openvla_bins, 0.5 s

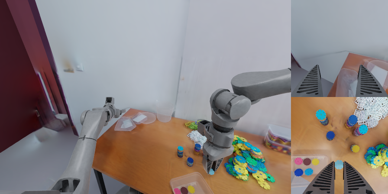R 282 312 509, 10 88 46, 96 -21 19, 26. L -215 102 875, -2 4 100, 100 0 2, 119. Base. Camera 584, 0 -90 -43

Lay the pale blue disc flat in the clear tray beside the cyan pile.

93 144 97 132 134 115 46 128 128 128 128 128 128 252 128 128 128
